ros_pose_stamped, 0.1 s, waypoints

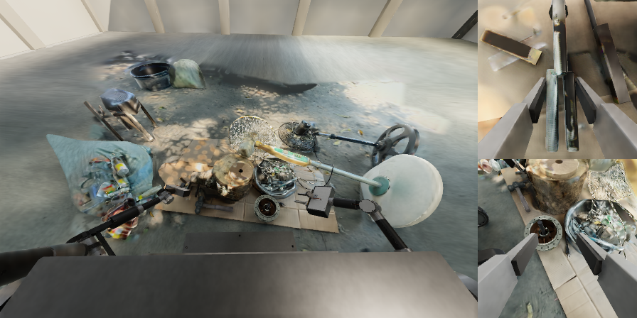R 443 -338 347, 41 57 -71, 81 -58 0, 45. L 631 426 80, 48 -14 -87, -33 -94 -3, 31. Base. Camera 148 0 1085, 62 0 -79, -1 -100 -1
right_pose: {position: {x: 0.4431, y: -0.3381, z: 0.3472}, orientation: {x: -0.823, y: -0.421, z: -0.340, w: 0.174}}
right_gripper: {position: 0.0452}
left_pose: {position: {x: 0.6313, y: 0.4258, z: 0.0803}, orientation: {x: 0.952, y: -0.166, z: 0.256, w: 0.027}}
left_gripper: {position: 0.0312}
base: {forward: 0.0000, left: 0.0000, turn_left: 0.000}

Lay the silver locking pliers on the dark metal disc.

right_pose: {position: {x: 0.4432, y: -0.3379, z: 0.3473}, orientation: {x: -0.823, y: -0.421, z: -0.341, w: 0.174}}
right_gripper: {position: 0.0454}
left_pose: {position: {x: 0.5761, y: 0.4509, z: 0.1084}, orientation: {x: 0.952, y: -0.168, z: 0.256, w: 0.025}}
left_gripper: {position: 0.0000}
base: {forward: 0.0000, left: 0.0000, turn_left: 0.001}
